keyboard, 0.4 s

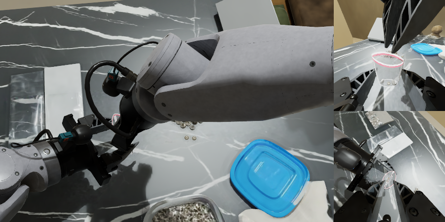R -73 750 348, -37 91 19, 45 0 89, 18. L -76 819 353, 76 40 51, 56 0 -83, 51. Camera 859, 0 90 44, 100 0 0

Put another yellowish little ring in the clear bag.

R> d42 f19 w5 k3 e6 l4 x1 L> x6
